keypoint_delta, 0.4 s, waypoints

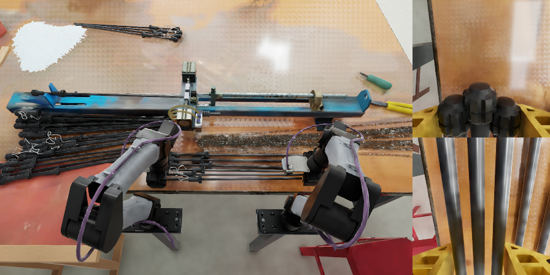R 335 812 317, -9 100 1, 1 -1 100, 35. L -170 809 319, -18 98 3, 0 -3 100, 54. Camera 854, 0 87 50, 100 0 0

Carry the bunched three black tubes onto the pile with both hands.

R497482499502499501503501492 L495480498504502459504499538
